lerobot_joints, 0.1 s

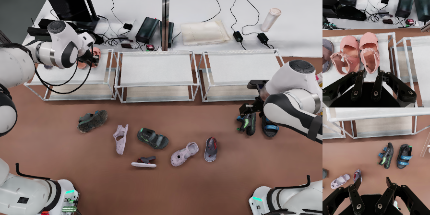R joints 24 -26 -8 -149 -3 122 18, 366 -413 241, 0 0 -100, 3 -100 0, 85. L joints -13 18 4 -110 2 145 -8, 691 436 215, 30 0 -95, -2 -100 -1, 33. Camera 6 6 1012, 46 2 -89, 3 -100 0
{"right_j1.pos": 24.1, "right_j2.pos": -25.7, "right_j3.pos": -7.7, "right_j4.pos": -149.2, "right_j5.pos": -3.3, "right_j6.pos": 122.5, "right_j7.pos": 18.2, "right_grip.pos": 100, "left_j1.pos": -13.0, "left_j2.pos": 18.2, "left_j3.pos": 3.7, "left_j4.pos": -109.8, "left_j5.pos": 1.6, "left_j6.pos": 144.9, "left_j7.pos": -8.3, "left_grip.pos": 39}

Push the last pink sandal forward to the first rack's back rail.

{"right_j1.pos": 24.1, "right_j2.pos": -25.7, "right_j3.pos": -7.7, "right_j4.pos": -149.2, "right_j5.pos": -3.3, "right_j6.pos": 122.5, "right_j7.pos": 18.2, "right_grip.pos": 100, "left_j1.pos": -13.2, "left_j2.pos": 17.7, "left_j3.pos": 3.8, "left_j4.pos": -110.3, "left_j5.pos": 1.5, "left_j6.pos": 144.9, "left_j7.pos": -8.4, "left_grip.pos": 39}
